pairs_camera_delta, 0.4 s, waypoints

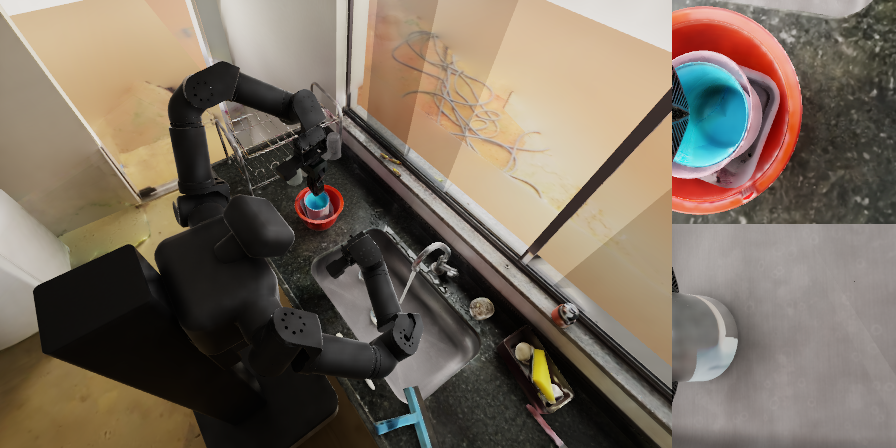R 123 181 1278, 22 46 86, -51 -70 50, 56. L -70 -109 1184, 3 58 81, -70 -57 43, 0. Camera 1181, 0 -59 -81

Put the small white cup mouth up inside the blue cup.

R: position x=-1 y=-10 z=-14 rotation rx=-0.1 ry=+0.0 rz=+0.1 grip=-40 | L: position x=+0 y=+0 z=+0 rotation rx=+0.0 ry=-0.1 rz=+0.1
